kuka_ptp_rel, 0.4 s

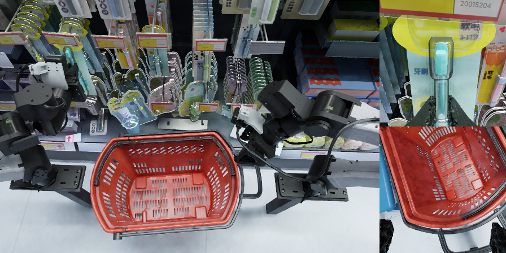R joints 62 55 45 -51 -20 -1, 59 -166 568, -9 57 -82, 91 -29 -30, 82. L joints -55 33 20 1 -54 -9, 238 293 656, 99 -3 -12, -3 -100 1, 14. Camera -206 -25 1222, 45 0 -90, 3 -100 2

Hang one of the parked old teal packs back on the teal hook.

R: GRIP(81.6)
L: PTP_REL {A1 1.07, A2 1.88, A3 0.69, A4 0.74, A5 -0.26, A6 0.33}
L: GRIP(0.0)
